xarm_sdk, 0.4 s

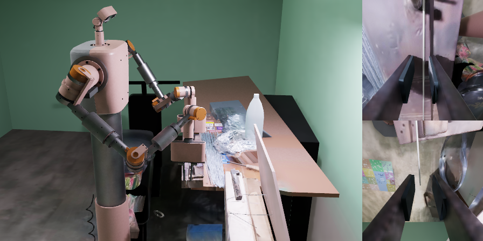R 434 -289 77, 0 -17 -99, 100 1 0, 22. L 422 96 64, 0 0 -100, -100 -2 0, 17. Camera 556 -1779 884, -9 93 -34, 99 10 0
right.set_servo_cartesian([434.2, -288.7, 77.2, 179.9, 9.8, 90.7])
right.set_gripper_position(237)
left.set_servo_cartesian([421.9, 96.1, 64.3, 180.0, -0.2, -88.6])
left.set_gripper_position(190)

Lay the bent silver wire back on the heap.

right.set_servo_cartesian([431.8, -283.6, 59.0, 180.1, 10.4, 90.6])
right.set_gripper_position(0)
left.set_servo_cartesian([423.4, 96.0, 63.3, 180.3, -0.2, -88.5])
left.set_gripper_position(37)
